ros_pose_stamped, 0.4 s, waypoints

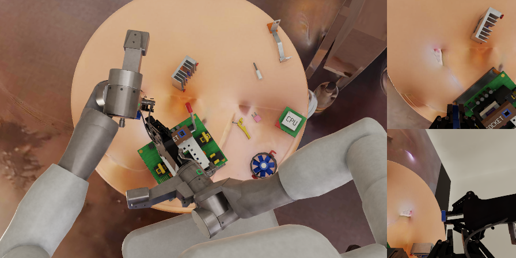R 399 43 210, 92 29 -26, 31 -17 93, 14. L 456 57 178, 17 -9 -98, -43 -90 1, 9. Camera 113 32 1304, 22 -7 -97, -30 -95 0
right_pose: {position: {x: 0.3990, y: 0.0425, z: 0.2096}, orientation: {x: 0.547, y: 0.574, z: 0.535, w: 0.294}}
right_gripper: {position: 0.0145}
left_pose: {position: {x: 0.4560, y: 0.0573, z: 0.1783}, orientation: {x: 0.971, y: -0.219, z: 0.094, w: 0.027}}
left_gripper: {position: 0.0091}

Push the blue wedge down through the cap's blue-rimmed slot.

right_pose: {position: {x: 0.3984, y: 0.0477, z: 0.2067}, orientation: {x: 0.542, y: 0.574, z: 0.536, w: 0.298}}
left_pose: {position: {x: 0.4524, y: 0.0434, z: 0.1995}, orientation: {x: 0.964, y: -0.251, z: 0.086, w: 0.020}}
left_gripper: {position: 0.0000}
